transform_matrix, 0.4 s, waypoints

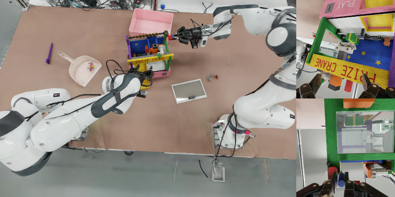R 506 -124 254, -23 97 0, -97 -23 0, 14. L 274 49 264, 88 -33 -34, 24 93 -27, 75. Camera -207 10 1090, 32 1 -95, 5 -100 1
right matrix: 0.005 -0.974 -0.226 0.506 -0.003 -0.226 0.974 -0.124 -1.000 -0.004 -0.004 0.254; gripper: 0.014
left matrix: -0.401 0.244 0.883 0.274 -0.152 0.933 -0.327 0.049 -0.903 -0.265 -0.337 0.264; gripper: 0.075

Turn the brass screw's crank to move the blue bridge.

right matrix: 0.002 -0.979 -0.204 0.508 0.004 -0.204 0.979 -0.122 -1.000 -0.003 0.004 0.257; gripper: 0.000
left matrix: -0.401 0.245 0.883 0.274 -0.152 0.933 -0.327 0.049 -0.904 -0.265 -0.336 0.264; gripper: 0.076
